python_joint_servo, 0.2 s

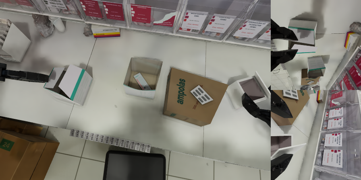R joints -20 -113 69 -117 -84 -38 7, 443 -430 146, 88 33 -34, 35 -93 2, 103. L joints -68 84 -47 -84 119 89 -5, 394 368 182, 23 -63 -74, -14 -77 62, 28. Camera 193 -1 704, 34 4 -94, 9 -100 -1
right.servo_j([-0.351, -1.966, 1.198, -2.037, -1.467, -0.657, 0.126])
right.gripper.move(0.103)
left.servo_j([-1.195, 1.471, -0.823, -1.462, 2.082, 1.558, -0.093])
left.gripper.move(0.028)

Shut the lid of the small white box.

right.servo_j([-0.319, -1.898, 1.228, -2.066, -1.365, -0.684, 0.017])
